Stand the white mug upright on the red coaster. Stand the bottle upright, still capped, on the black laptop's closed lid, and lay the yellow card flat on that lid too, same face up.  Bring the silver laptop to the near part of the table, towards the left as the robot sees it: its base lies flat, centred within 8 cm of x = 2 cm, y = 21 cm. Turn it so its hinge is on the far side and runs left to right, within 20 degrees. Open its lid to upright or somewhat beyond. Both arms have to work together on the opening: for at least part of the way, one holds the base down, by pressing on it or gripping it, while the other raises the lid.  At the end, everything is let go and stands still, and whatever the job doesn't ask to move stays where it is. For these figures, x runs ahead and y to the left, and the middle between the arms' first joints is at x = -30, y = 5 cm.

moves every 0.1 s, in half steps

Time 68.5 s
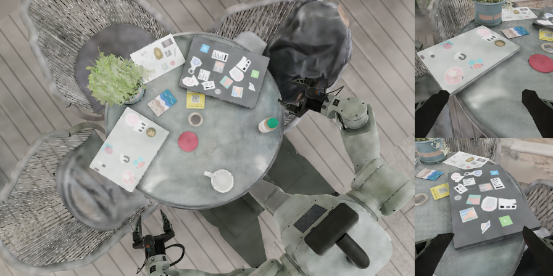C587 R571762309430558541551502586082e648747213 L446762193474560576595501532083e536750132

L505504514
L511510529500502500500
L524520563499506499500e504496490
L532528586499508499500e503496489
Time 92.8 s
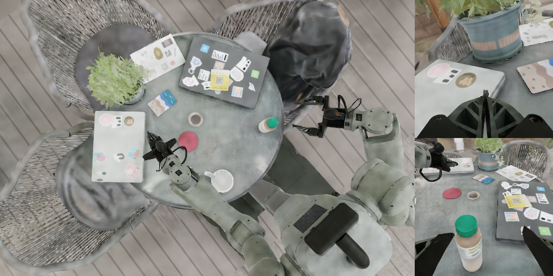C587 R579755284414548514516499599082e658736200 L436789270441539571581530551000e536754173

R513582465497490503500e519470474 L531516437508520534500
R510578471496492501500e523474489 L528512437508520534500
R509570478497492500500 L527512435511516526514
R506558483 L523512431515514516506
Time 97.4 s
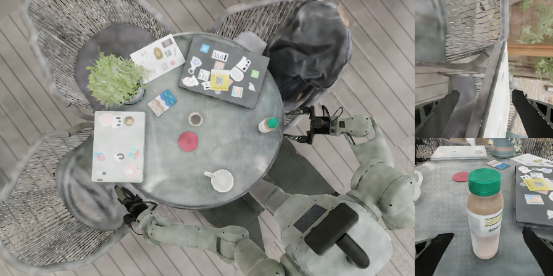C587 R574777278412547507508501600082e661734200 L403803212430534562474406522061e525753166

R432522504
R441522504
R452520505
R460516505
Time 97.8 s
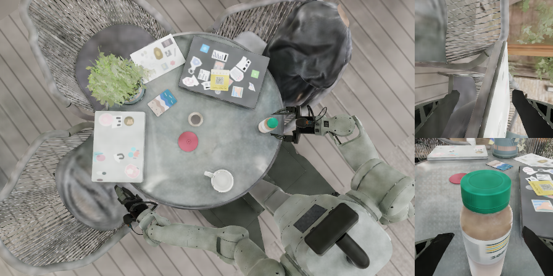C587 R563782279412547507508501600082e657739204 L403803212430534562474406522061e525753166

R479508504
R493502501
hold
hold
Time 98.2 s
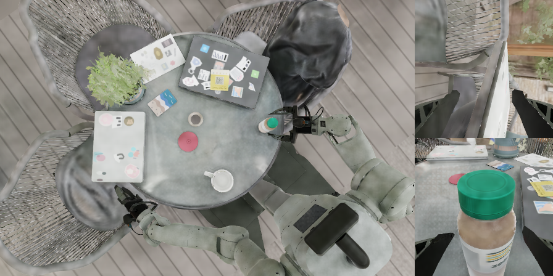C587 R561782279412547507508501600082e656740205 L403803212430534562474406522061e525753166

R499500501501500499460
R499500501501500499460
R499498501500500500468
R499498501500500500486
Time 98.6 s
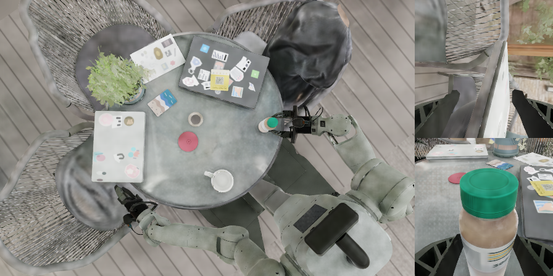C587 R561783279412547507508500600051e656740205 L403803212430534562474406522061e525753166

R499498501500500500486
R500498500500500500486
R500484500
R500468500
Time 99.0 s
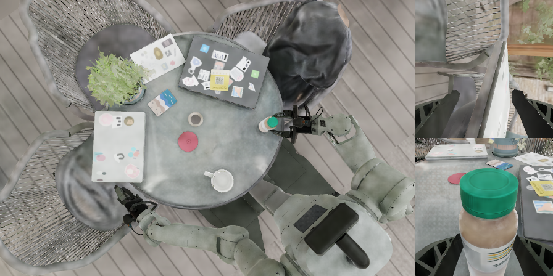C587 R561781279412548507508501600051e656740205 L403803212430534562474406522061e525753166

R497438506
R496420513
R485432553503510503490
R474454591504522501490
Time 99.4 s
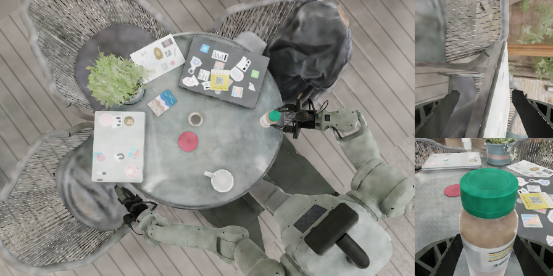C587 R560769287413548512514501599051e655742210 L403803212430534562474406522061e525753166

R468474614504528501490
R465486617501528501490
R464492618500526503490
R462490619503526503490
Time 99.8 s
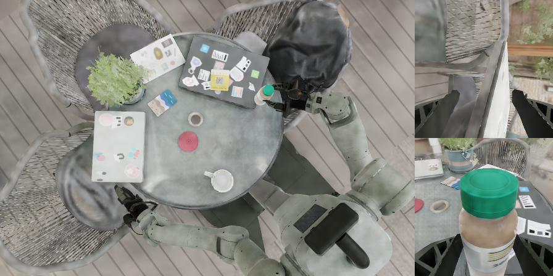C587 R553767311417548530534501594051e644750222 L403803212430534562474406522061e525753166

R465492620501526501490
R464490618501526501490
R467494610501526501490
R468498597501524501490
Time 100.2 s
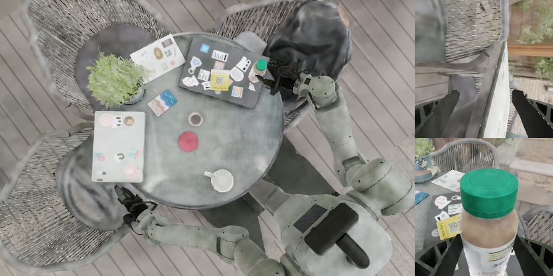C587 R548767332424548544550500587051e633754234 L403803212430534562474406522061e525753166

R479522559500514503490
R487540527
R496542507
R497524503
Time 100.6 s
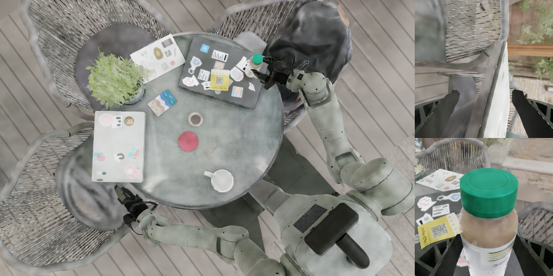C587 R546774340426547549555501583051e627755236 L403803212430534562474406522061e525753166

R499514501
R499514501
R497508500
R499504499
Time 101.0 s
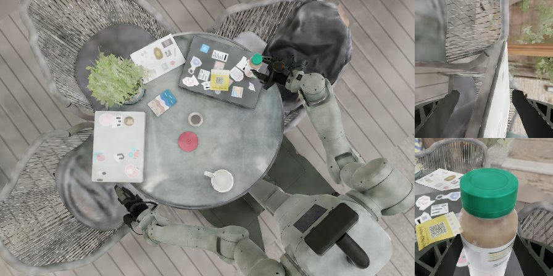C587 R545775340426546549555500583051e627755236 L403803212430534562474406522061e525753166

R500504497
R500504497
R499504499
R499504499
R501504499
R501504499
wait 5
R500502500499500499532
R500502500499500499532
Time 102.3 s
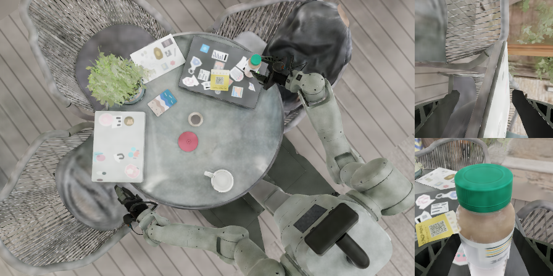C587 R545776340426547549555501583059e627755236 L403803212430534562474406522061e525753166

R500498500501498499522
R499496501503498500505
R500496503
hold
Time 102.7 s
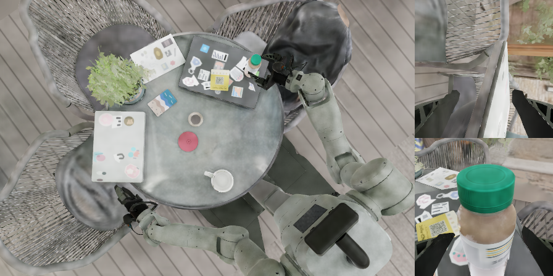C587 R545776340426547548555500584081e627755236 L403803212430534562474406522061e525753166

hold
R513492493
R526484484
R547474468
R563464456
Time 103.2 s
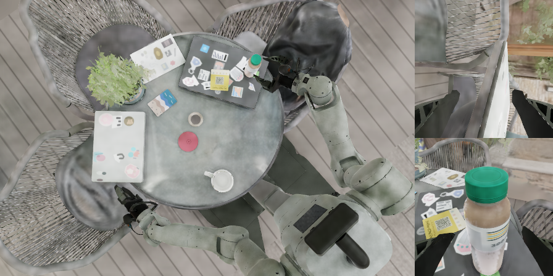C587 R552772335426547548555500584081e632754232 L403803212430534562474406522061e525753166

R551470432500490494500
R531480412500480492500
R498494391500470486494
R476506379500462483494
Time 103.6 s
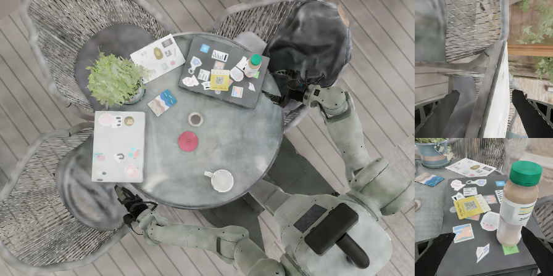C587 R555770316423553535540497592078e644751225 L403803212430534562474406522061e525753166

R463510372500456483491
R464512373499458482494
R463510372499458482493
R463510372500456483495
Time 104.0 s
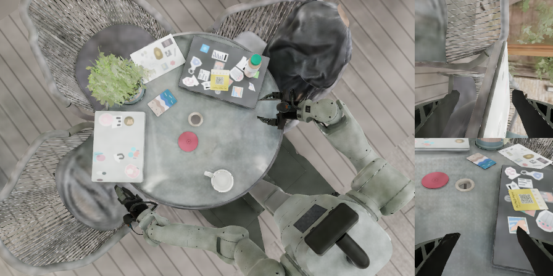C587 R548772290423563511510494599068e653746228 L403803212430534562474406522061e525753166

R463510372500456483493
R463510372498458483495
R460506372499458484493
R460506375502456484495
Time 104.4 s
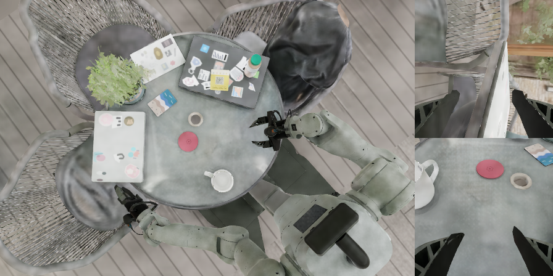C587 R542775267431572491483496598060e656744236 L403803212430534562474406522061e525753166

R462504373502456484493
R460504375499456484495
R460504375499456484492
R463508378502456484494e407516565
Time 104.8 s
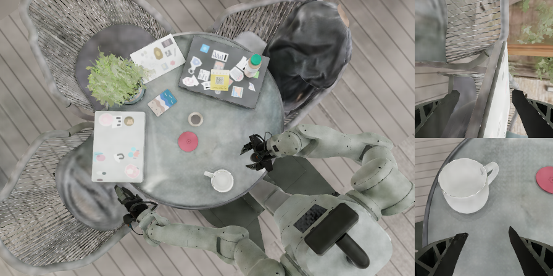C587 R534777238449581470450501587050e643746252 L403803212430534562474406522061e525753166

R465506386500458486493e400522538
R465504395499462487500
R473502426500474492500
R481500449499484496500
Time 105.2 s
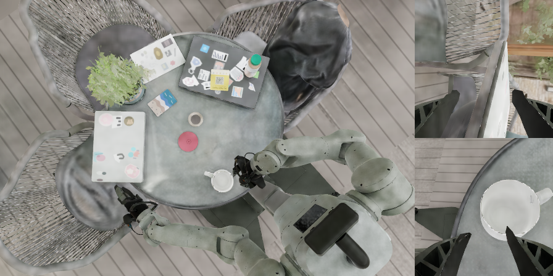C587 R529778220465584460432507573045e626750255 L403803212430534562474406522061e525753166

R491500476500492497500
R496500493
hold
hold
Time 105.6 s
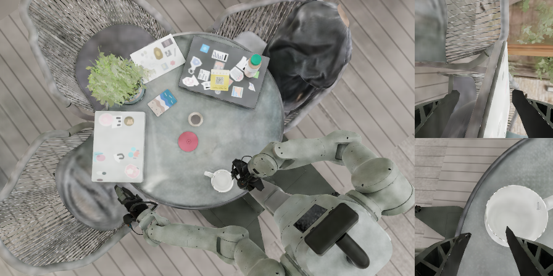C587 R528779218466585459431507572045e623751254 L403803212430534562474406522061e525753166

hold
R493508496
R487518490
R483532483
R482540478e493504493
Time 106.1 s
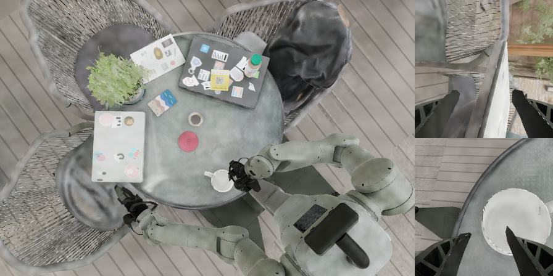C587 R525783215466585459431507572045e622752252 L403803212430534562474406522061e525753166

R486542477e494502494
R488540481
R489532480
R492528483
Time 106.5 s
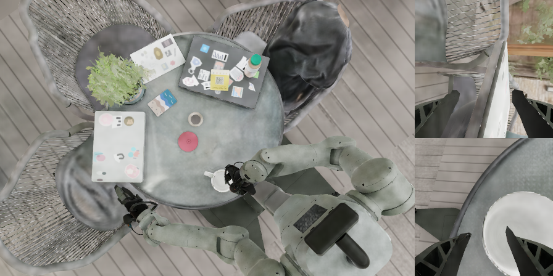C587 R522789212466585459430507572045e621753250 L403803212430534562474406522061e525753166

R496516493
R500506497
hold
hold
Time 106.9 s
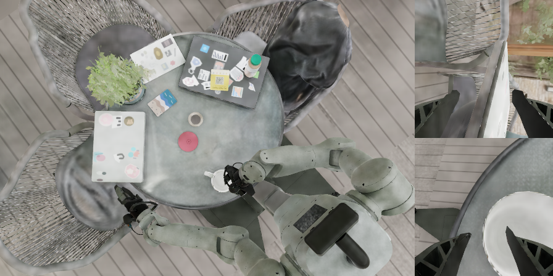C587 R522791211466585459430507571045e620753248 L403803212430534562474406522061e525753166

R501502499500500500460
R501500499500500500460
R500500500500500500469
R500500500500500500489
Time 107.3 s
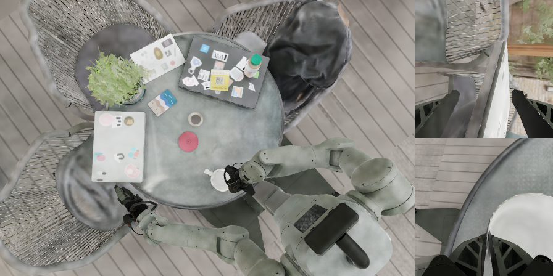C587 R522791211466585459430507571004e621753248 L403803212430534562474406522061e525753166

hold
hold
hold
R500484500
R500470500
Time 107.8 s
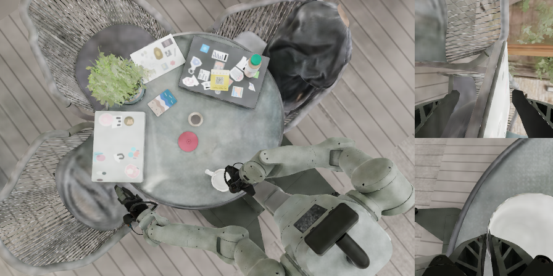C587 R522790211467585459431508572004e620753248 L403803212430534562474406522061e525753166

R481448515500504503496
R467436529500510503496
R434456558501520504496
R414480572497528503496
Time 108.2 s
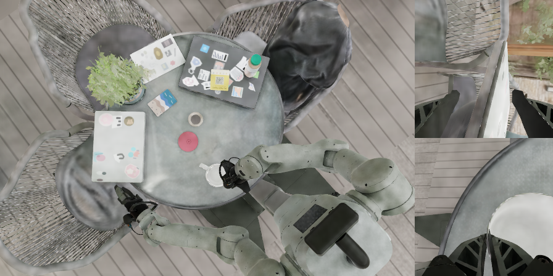C587 R513782219462585462438507578004e612754247 L403803212430534562474406522061e525753166

R409500590500532500496
R408496586500532500496
R408498586500534500496
R406496584499532501496
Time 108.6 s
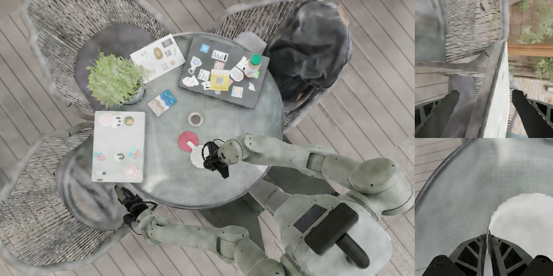C587 R495783237455585472458507590004e598753242 L403803212430534562474406522061e525753166

R412500585499530501496
R416498580499530501496
R441514554499520501496
R464530532500512500496
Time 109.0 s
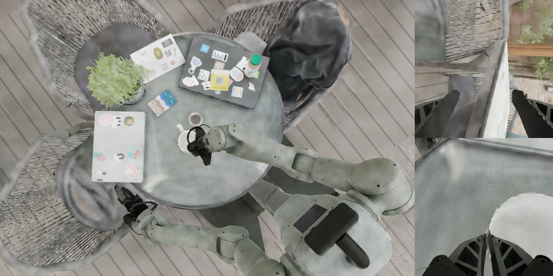C587 R481786251451585481475507596004e586749239 L403803212430534562474406522061e525753166

R484532512
R493520501
R496514499
R499514499
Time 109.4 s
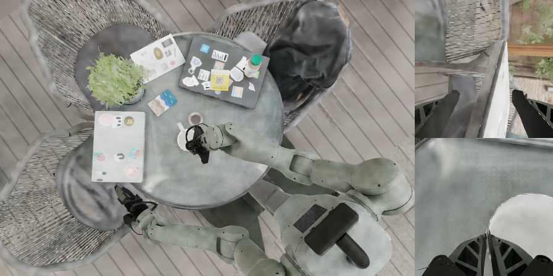C587 R480790252451585482476507597004e585749237 L403803212430534562474406522061e525753166

R499506499e496500484
R500504497e497500486
R501504496
R503504497
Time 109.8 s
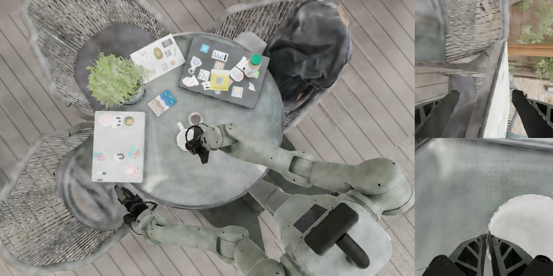C587 R479790252450585482476507597004e584749235 L403803212430534562474406522061e525753166

R503504497
R501504496
R501504496
R503504497
R503504497
R503504497
R503504497
R501504499
R501504499
R503504497500498500532
R503504497500498500532
R501502499500500500523
R499498501500500500505
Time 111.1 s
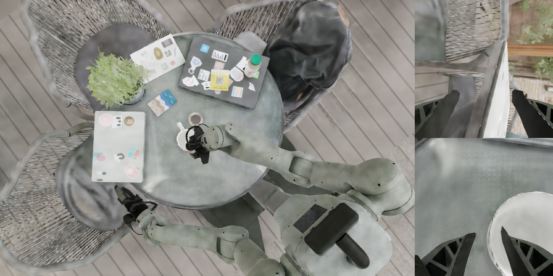C587 R480791252450585481476507597034e585749235 L403803212430534562474406522061e524753167

hold
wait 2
R506484503 L490502513
R514470506 L480504525
R529448516 L468502539499500501496
